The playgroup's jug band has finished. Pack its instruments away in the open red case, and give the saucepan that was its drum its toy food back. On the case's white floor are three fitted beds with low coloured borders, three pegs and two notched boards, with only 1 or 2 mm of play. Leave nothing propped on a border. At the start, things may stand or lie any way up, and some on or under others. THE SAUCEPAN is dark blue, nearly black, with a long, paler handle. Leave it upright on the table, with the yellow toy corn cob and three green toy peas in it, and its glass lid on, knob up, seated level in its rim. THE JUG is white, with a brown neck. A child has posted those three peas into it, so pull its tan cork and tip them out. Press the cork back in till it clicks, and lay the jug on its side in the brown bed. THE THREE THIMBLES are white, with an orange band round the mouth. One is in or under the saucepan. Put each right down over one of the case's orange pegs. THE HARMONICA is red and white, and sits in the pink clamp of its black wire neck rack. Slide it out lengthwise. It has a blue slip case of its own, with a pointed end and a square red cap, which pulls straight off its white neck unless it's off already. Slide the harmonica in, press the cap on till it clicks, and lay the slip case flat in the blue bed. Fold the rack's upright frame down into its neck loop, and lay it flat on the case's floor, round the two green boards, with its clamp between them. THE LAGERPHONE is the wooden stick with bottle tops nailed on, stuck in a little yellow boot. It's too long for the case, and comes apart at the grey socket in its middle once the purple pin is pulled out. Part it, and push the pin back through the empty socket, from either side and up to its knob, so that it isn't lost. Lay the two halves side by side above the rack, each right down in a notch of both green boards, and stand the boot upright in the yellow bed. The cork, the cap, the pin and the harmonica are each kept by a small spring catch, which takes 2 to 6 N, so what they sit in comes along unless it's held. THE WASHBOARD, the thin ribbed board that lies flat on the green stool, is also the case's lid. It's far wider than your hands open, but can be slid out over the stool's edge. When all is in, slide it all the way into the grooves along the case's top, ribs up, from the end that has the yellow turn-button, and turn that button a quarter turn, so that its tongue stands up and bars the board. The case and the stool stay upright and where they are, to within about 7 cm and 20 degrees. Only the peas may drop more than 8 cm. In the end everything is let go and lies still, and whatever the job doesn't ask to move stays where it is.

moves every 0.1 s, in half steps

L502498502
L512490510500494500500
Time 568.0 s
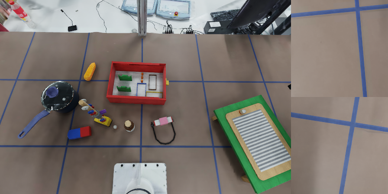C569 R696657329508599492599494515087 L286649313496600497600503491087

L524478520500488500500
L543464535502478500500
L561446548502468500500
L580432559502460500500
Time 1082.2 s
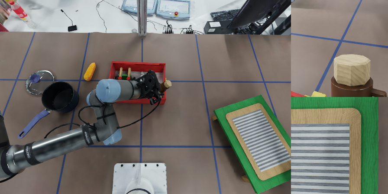C569 R666637274492600497595508531043 L522659324565569532531515406054

L503540548539550546490
L502536544534546543490
L500528535526538534490
L500518524518526523490
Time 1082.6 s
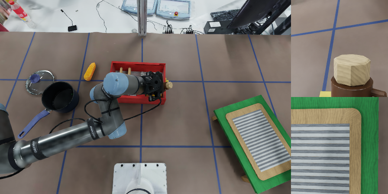C569 R665637274492600497595508532043 L523664329558575531509532406054

L501510516510516512490
L500504510505508507490
L501502506
hold
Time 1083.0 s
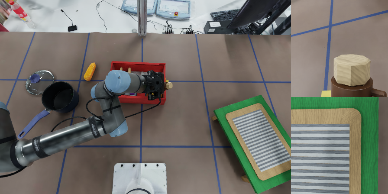C569 R665637274492600497595508532043 L523665330556577531503536407054

hold
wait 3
L499502504503504504490
L499506508505508507490
L498510513510516512490
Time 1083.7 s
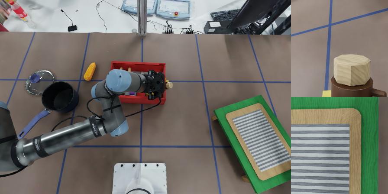C569 R665637274492600497595508532043 L523665331556577531501537407054

L499512518515522518490
L498516525518528523490
L497518529521534529490
L496520535522540533490
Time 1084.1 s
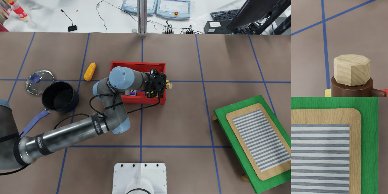C569 R665637274492600497595508532043 L523667334552580531487543410054

L495522538525546536490
L493522542525552540490
L491522542526556542490
L492520544526560544490
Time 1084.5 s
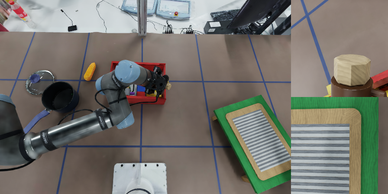C569 R665637274492600497595508531043 L522669339545585529462547421054

L490518545525564546490
L488516545523566547490
L486514545521568547490
L483512544518568546490
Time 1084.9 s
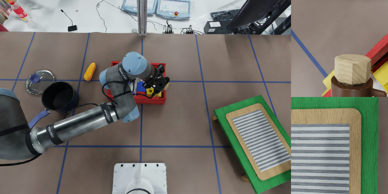C569 R665637274492600497595508531043 L520671344535590527434544439054

L483510544516568544490
L483508540514568542490
L482504538511566541490
L482502536509564539490
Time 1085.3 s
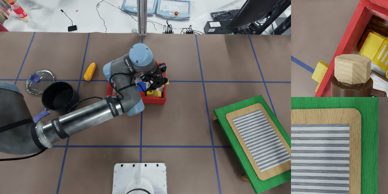C569 R665637274492600497595508531043 L519672349527593525415535461054

L481500532506562535490
L483498529504556532490
L484496525503552528490
L485496521502546524490
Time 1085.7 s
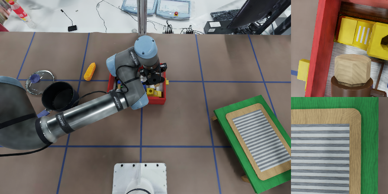C569 R665637274492600497595508531043 L516672353518596521403521487054

L487496517502538520490
L490496514501530516490
L494496509500522512490
L495498507499514508490
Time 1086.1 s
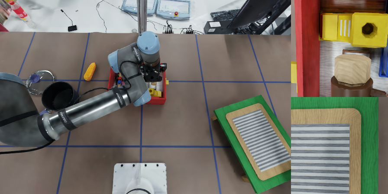C569 R665637274492600497595508531043 L515672355513597519401514500054

L496498503499508504490
hold
hold
hold
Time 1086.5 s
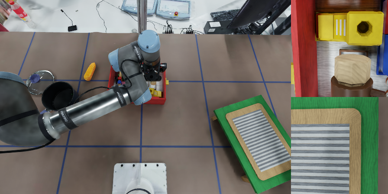C569 R665637274492600497595508531043 L515672355512597519401512503054

hold
hold
L500502500486500500490
L500504500472498501490
L500512500466498502490
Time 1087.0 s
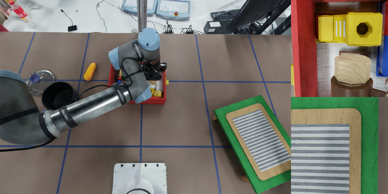C569 R666637274492600497595508531043 L515672355512598516401512503054

L500520500464498502490
L500530500472498501490
L500538500480498502490
L500540500488500500490
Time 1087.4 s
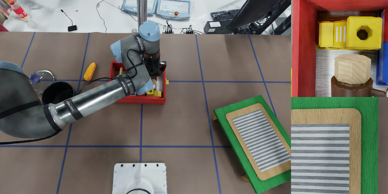C569 R666637274492600497595508531043 L515675355511599501401511500054

L500542500494500499490
L500542500
L502542500
L504538497
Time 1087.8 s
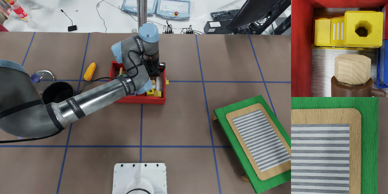C569 R666637274492600497595508531043 L514680356512599500401512500054

L505536495
L505534495
L503532495
L503530495
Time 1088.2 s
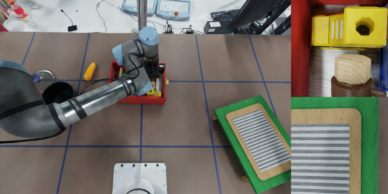C569 R666637274492600497595508531043 L514684356512599499401512500054

L503528493
L503526493
L503524493
L503522495
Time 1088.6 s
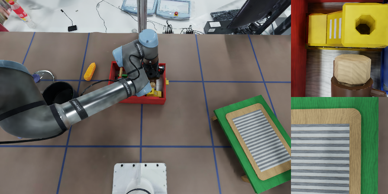C569 R666637274492600497595508531043 L514687356512599499401512500054

L503520495
L505516495
L505514495
L505514495
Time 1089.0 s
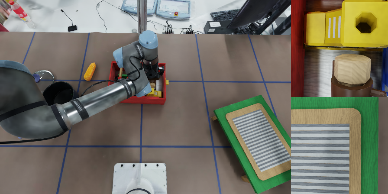C569 R665637274492600497595508531043 L514688356512599499401512500054

L503514495
L503514495
L503512495
L503510495506500501490
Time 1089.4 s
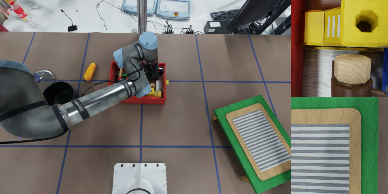C569 R666637274492600497595508531043 L514689356512599499401512500054

L503510495512500500490
L503510495516500501490
L501512494520500500490
L501512494516500499490
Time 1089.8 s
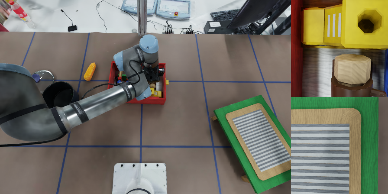C569 R666637274492600497595508531043 L515690356511599505401511501054

L501512494518500499490
L501512494518500499490
L501510496516500499490
L501510494516500499490
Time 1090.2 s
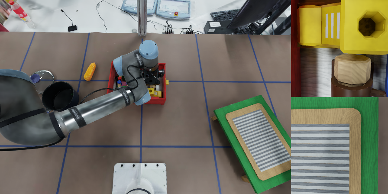C569 R666637274492600497595508531043 L515691356512598513401512502054

L501510494516500499490
L501512494516500499490
L501510494512500500490
L499510494508500501490
